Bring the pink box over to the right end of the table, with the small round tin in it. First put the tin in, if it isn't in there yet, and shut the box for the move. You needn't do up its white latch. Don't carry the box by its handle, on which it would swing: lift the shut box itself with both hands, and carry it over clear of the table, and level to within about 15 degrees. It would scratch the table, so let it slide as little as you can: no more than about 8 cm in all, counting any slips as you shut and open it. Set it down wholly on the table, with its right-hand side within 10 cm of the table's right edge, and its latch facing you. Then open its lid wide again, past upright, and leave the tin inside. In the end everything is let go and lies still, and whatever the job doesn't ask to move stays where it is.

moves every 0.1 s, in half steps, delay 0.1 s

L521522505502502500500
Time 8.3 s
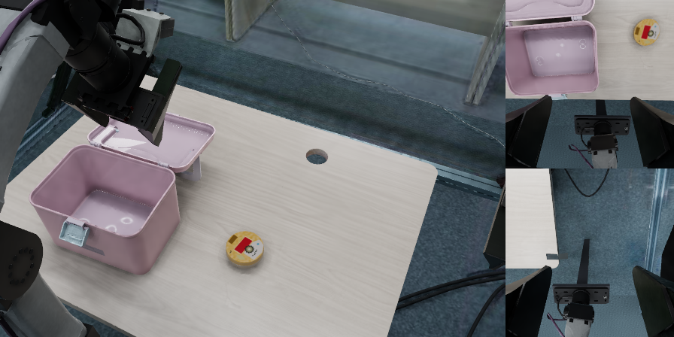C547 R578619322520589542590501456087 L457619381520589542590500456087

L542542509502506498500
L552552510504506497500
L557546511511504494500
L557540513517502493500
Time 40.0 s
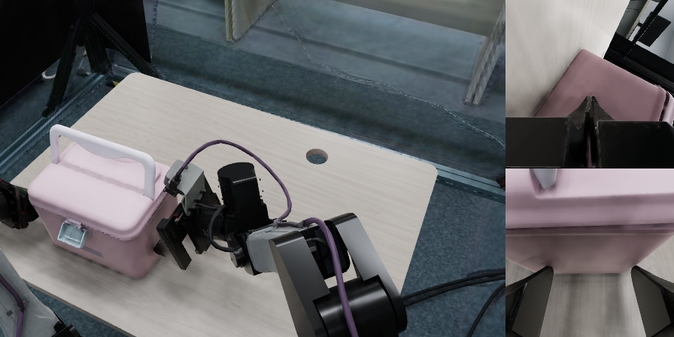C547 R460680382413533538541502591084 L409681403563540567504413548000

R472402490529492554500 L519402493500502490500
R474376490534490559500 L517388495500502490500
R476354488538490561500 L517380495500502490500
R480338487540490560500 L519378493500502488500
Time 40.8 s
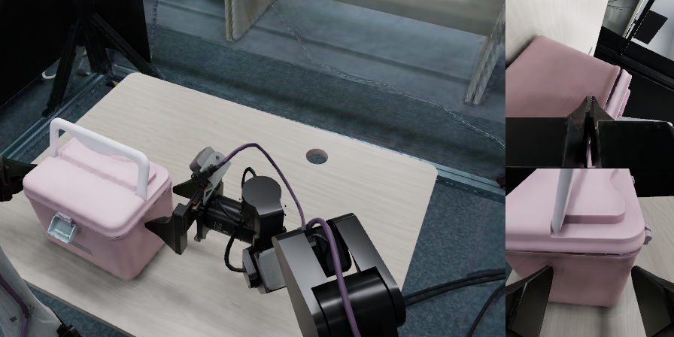C547 R459662383408493539539505592084 L407662404562539568506411545000

R536376494523498519500 L588410492493506481500
R553384500520500511500 L609418495493506479500
R566386497519502505500 L622434492493508481500
R570392497518502501500 L627448494493508481500
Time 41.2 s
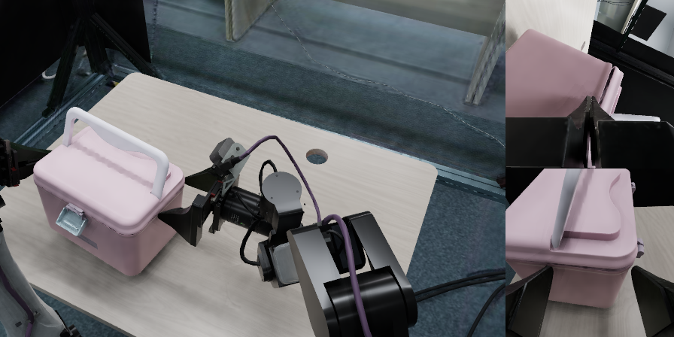C547 R467657384408490538537506593084 L415654405564538567507411544000

R543404489516502501500 L606456493493508483500
R538428486514500498500 L606460491493508485500
R538446484509500494500 L610460488495508485500
R540454483509500492500 L609458484498510486500
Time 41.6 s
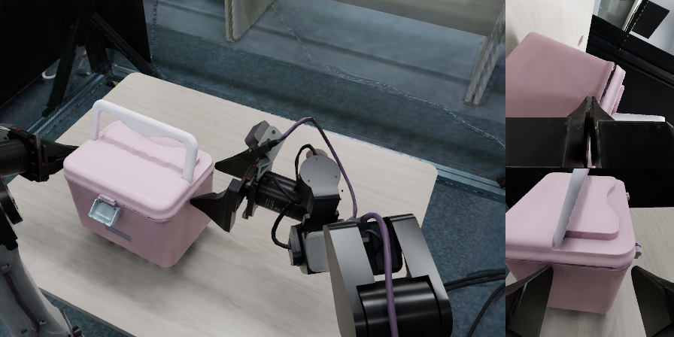C547 R480652386408491538538505592084 L427654406564540565506412547000

R550448486511504490500 L616454481502512486500
R552442485512504488500 L620452479504514485500
R546442482512502488500 L616454477504514485500
R549442480514500486500 L619450475506516485500
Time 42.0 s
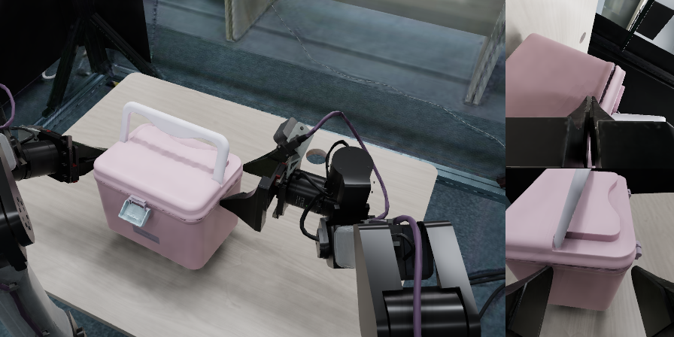C547 R493651385408498539539505592084 L440655406564542564508413549000

R549446478514498484500 L621448470506516485500
R529450479512498488500 L601448472508516487500
R525450478512496488500 L596444470510516486500
R523452478512494486500 L596442468512516486500
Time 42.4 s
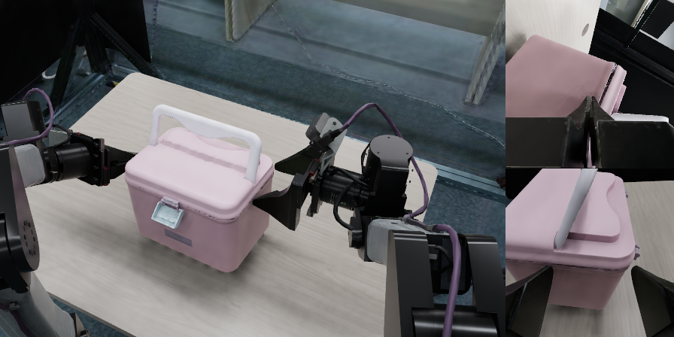C547 R505650384409503541541504591084 L452656405565544562508415552000

R528458473512494486500 L602442465512518486500
R532458475512494486500 L603438461514520486500
R524458472512494486500 L597438462514520486500
R517456469512490486500 L591438463516518485500
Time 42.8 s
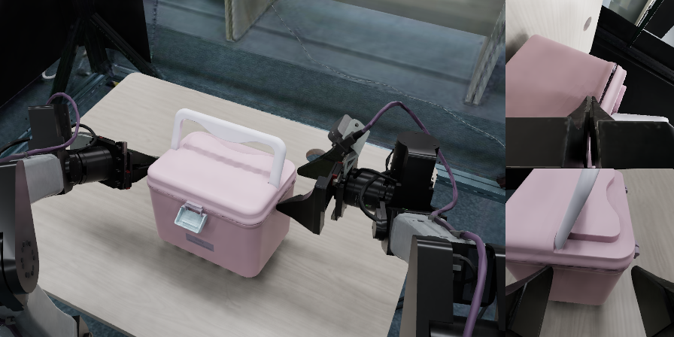C547 R515650382410509542543504590084 L462657402565546561509416553000

R511456466510488488500 L589436463516518485500
R506456463511486490500 L587434464518520485500
R500460460509484492500 L583430464520520485500
R495462458507482495500 L581428465520520485500
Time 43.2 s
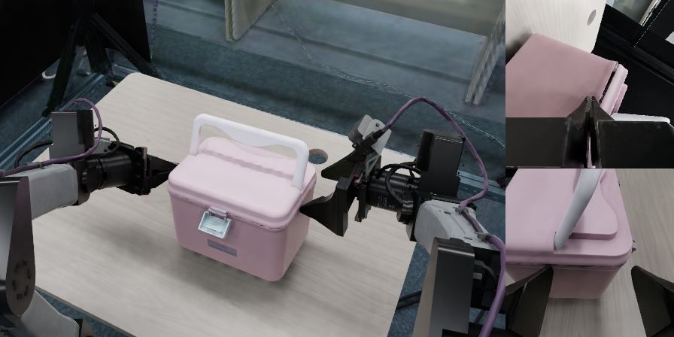C547 R524651381412516545546503589084 L470658400564548560511417554000

R491458457506482499500 L579428465521520482500
R491458457506482501500 L579426465521520482500
R491462455504482501500 L579426465521520482500
R491462455503482504500 L579422465523520482500
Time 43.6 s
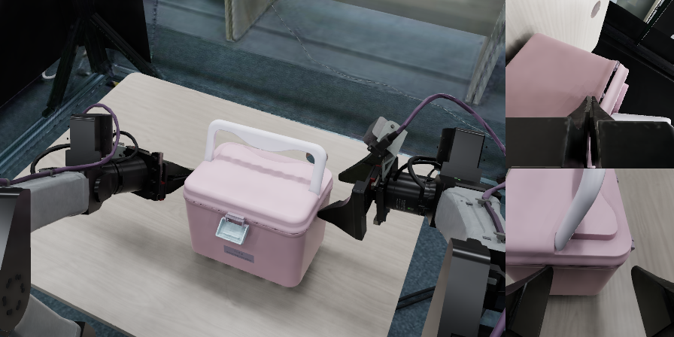C547 R531651379414521546547501588084 L476659397564549559512418556000

R493466457503484506500 L582418467525518482500
R493476457499484506500 L582414467527518481500
R497486456495486507500 L584412468529518481500
R499486456493486507500 L586408468529518479500
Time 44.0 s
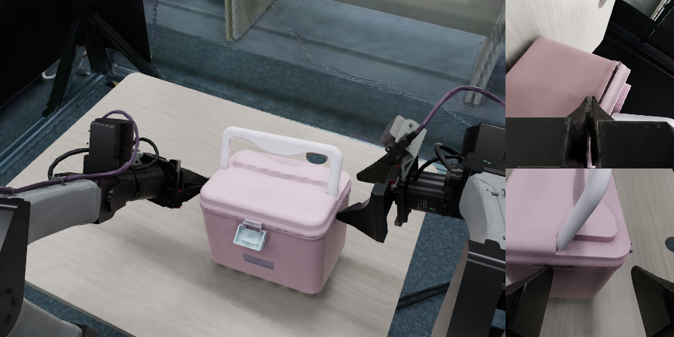C547 R536647376415525546546497588084 L482660393565551557514419557000

R502484451491488508500 L592404467531518477500
R504480449491490509500 L596402466530516475500
R502484447492490511500 L594412469530516475500
R498490450490492514500 L593424471528514475500
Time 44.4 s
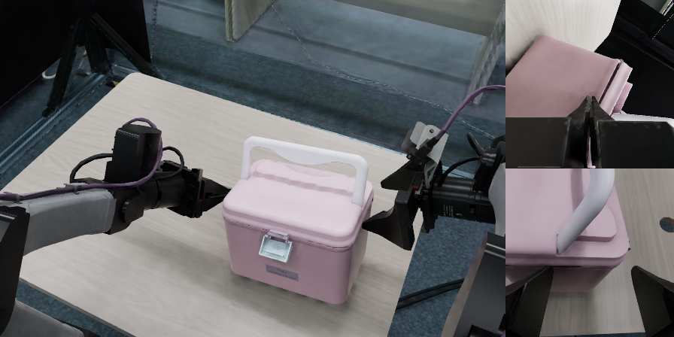C547 R547649372417533546546494588084 L492661388565553554517420557000

R484514454489492518500 L579444477528512475500
R473534456487492520500 L570462483526510473500
R456542467490492524500 L554480493524508474500
R441550473490492528500 L542488499524508476500
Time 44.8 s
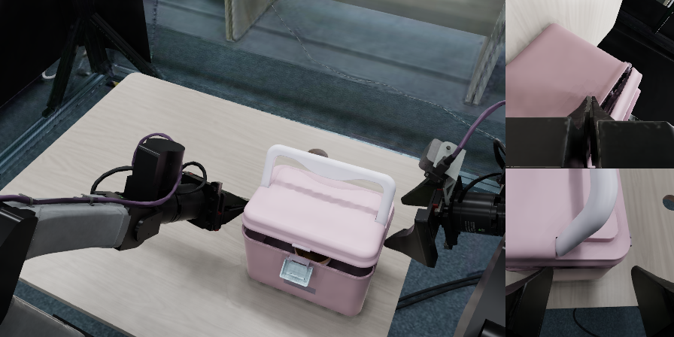C547 R554655367419539544546494589084 L500665384567551555517418555000

R440552481490494528500 L533498501521508478500
R446548491496494525500 L528502499519508481500
R451530498498496523500 L526484500519508483500
R455530497497496521500 L523478504520504485500
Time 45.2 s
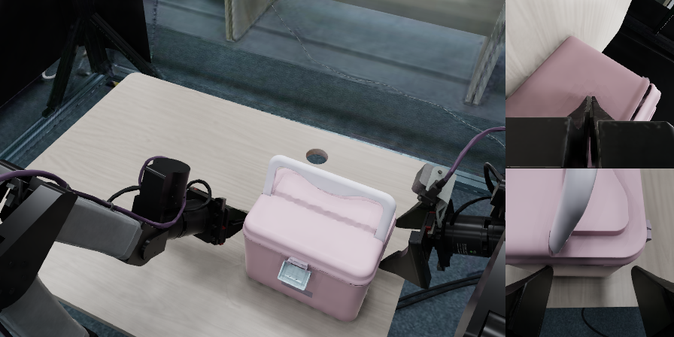C547 R553664364418540542545499589084 L500674384567550555516418555000

R459526495499496518500 L520472509520502485500
R460526492497496519500 L516478512518500487500
R460522492497496519500 L514476510518500487500
R464518492497498517500 L511470516518496489500
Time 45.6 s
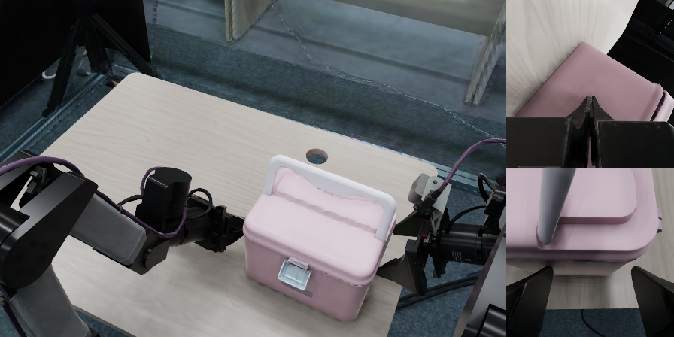C547 R553669364418540542545499589084 L501678384567550555516418554000

R466512489497498517500 L507466521520494489500
R468512489496498515500 L504466526520492489500
R469512487494498515500 L501468528521490491500
R473514486494500513500 L499466533521488491500
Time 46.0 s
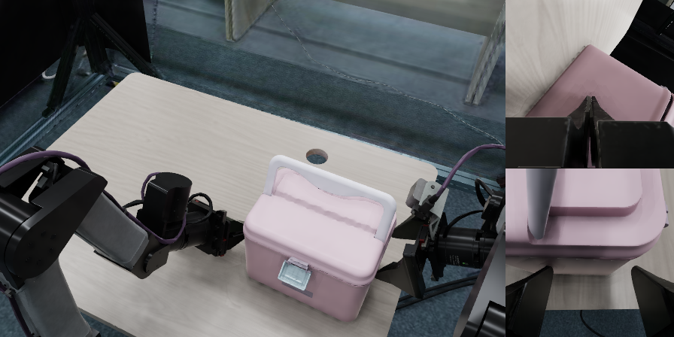C547 R553672364418540542545498589084 L501681383567550555516418555000

R475516484492500513500 L496462537521486491500
R473512484492500513500 L498460539521486491500
R475508484492500513500 L498458537521486491500
R473506484492500513500 L496456537521486491500
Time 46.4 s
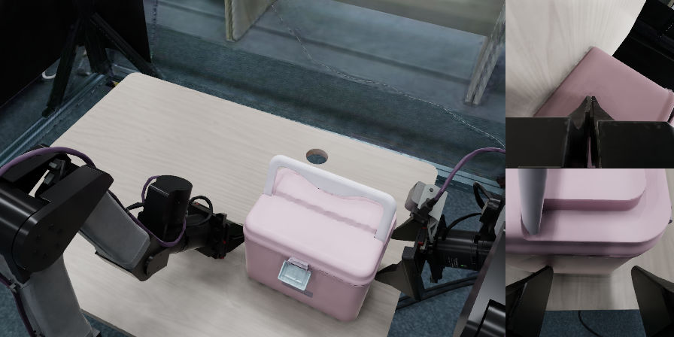C547 R553673365419540542545497589084 L501682383567550555517418555000

R473506482490500516500 L496454537521486491500
R473504482490500516500 L496456537521486491500
R473504482490500516500 L496456537521486491500
R475502484490500514500 L497458533519488491500
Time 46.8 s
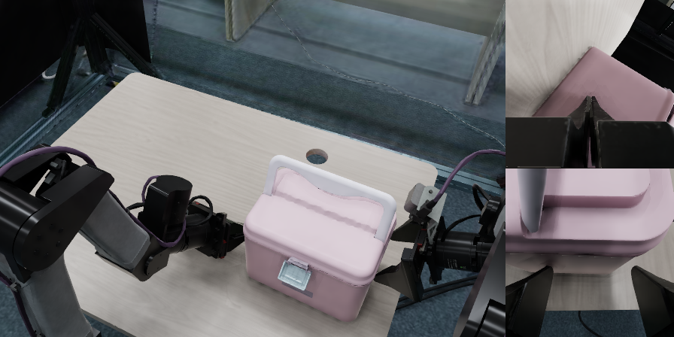C547 R553674364418540542545498589084 L501681384567549556516417554000

R478496489494500511500 L498464527517490493500
R483494495496500511500 L499470520513492494500
R485492496495500509500 L500478514510496496500
R491492497497500507500 L499484506506498497500
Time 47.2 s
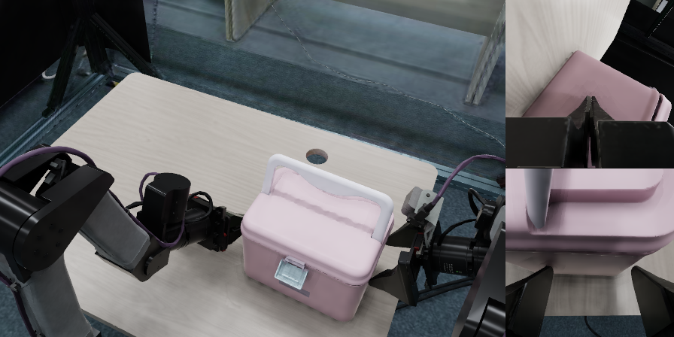C547 R551675363417538541545501590084 L500678387566544561512414549000

R495494497 L500490502
R500496498 L502492500
L502494500
L502496498
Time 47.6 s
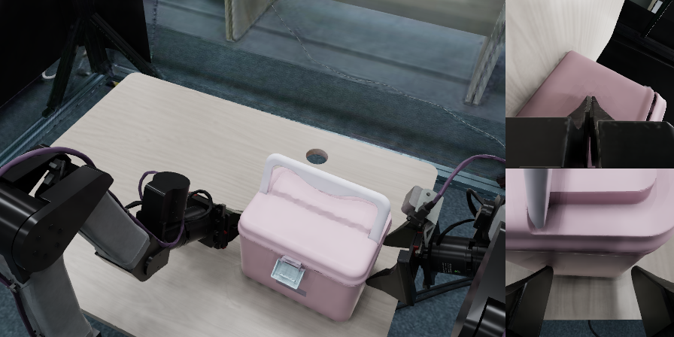C547 R550674363416536541545503589084 L500677388566542563511413548000

hold
hold
hold
R504500501 L502502498
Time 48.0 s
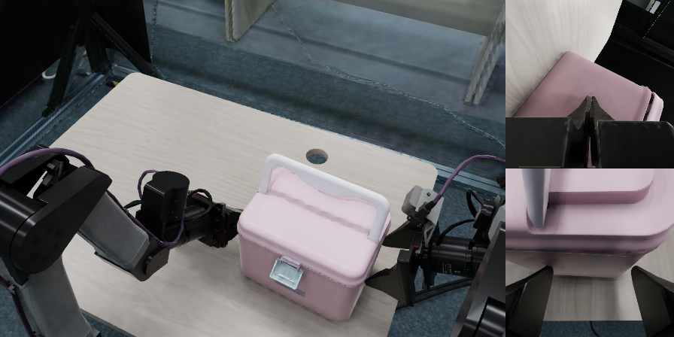C547 R549674362416535540545504589084 L500676388565542563510412547000

R504500501 L500502498
R504500501
L502504498
L502504498
hold
R518490501503500495500 L489486508502496500500
R535482500505500493500 L479468518506492499500
R541468491505506493500 L469458521504490501500
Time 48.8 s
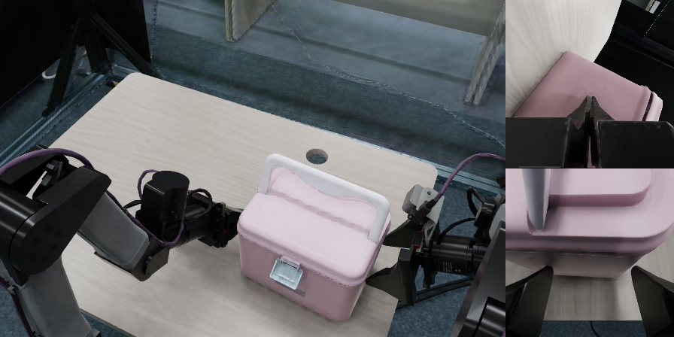C547 R550673363415535540544504590084 L500675388565541564510412546000

R543462479501512496500 L461462521501488506500
R532464473509512492500 L474456514498488511514
R520458476520510487500 L487444510498488514511
R509454478531506481500 L498428512501488516509
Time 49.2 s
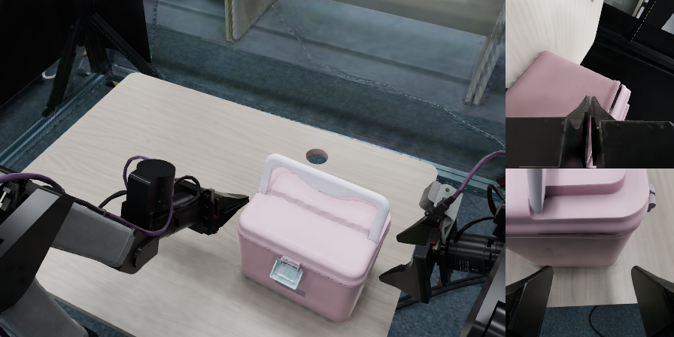C547 R555670361417535544548503588084 L496666390563538568506410544007

R510454488539506477495 L499426506499486518510
R515458495543506477495 L497434496497486521511
R516460497545506477500 L494442489493484521507
R515466504540504481500 L491468493493486519500
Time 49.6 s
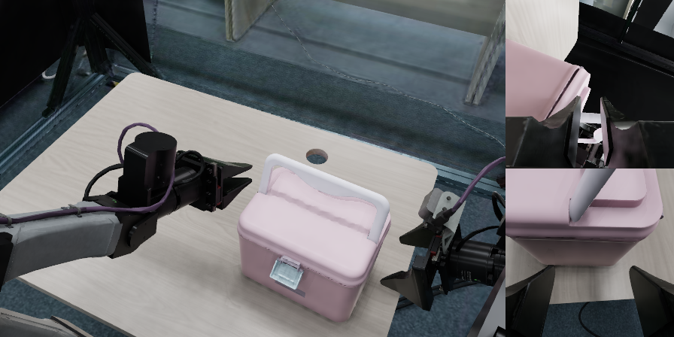C547 R554665357420536549549491587080 L497649390559536572506408540022

R513460504542504481500 L500472486493488519512
R511458502545504480500 L508472476491490522512
R507456495547504480500 L519458469493492519507
R507446495555504475495 L533456468493490521511
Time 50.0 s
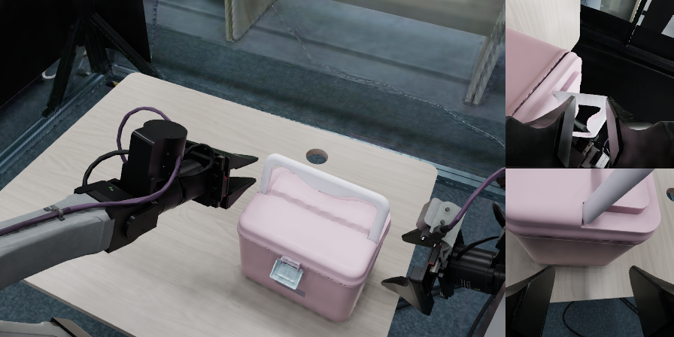C547 R553663356423534554549478584080 L500643385556541572512410541033

R508440497559504474495 L542476471490488526511
R508448499551502478500 L531498481488486524508
R508448501551502478500 L535518488488482528512
R508450499551502478500 L541526489491480532512
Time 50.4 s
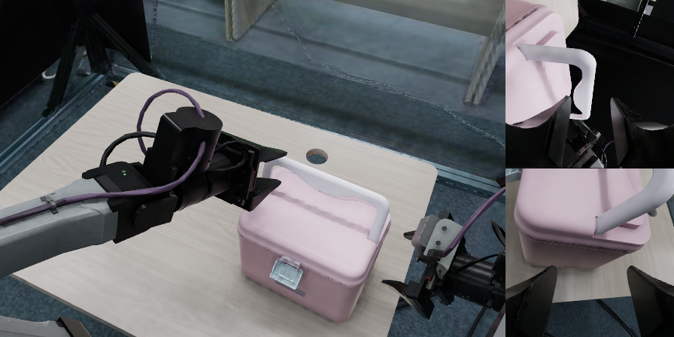C547 R552658353426530560547459578075 L509635378555545570519411542046

R503454493549502478500 L547520490493484530507
R501444492555500475495 L524510500497484521500
R498438490560500472495 L494510515498482514500
R495438485562498470495 L485510519500484512500
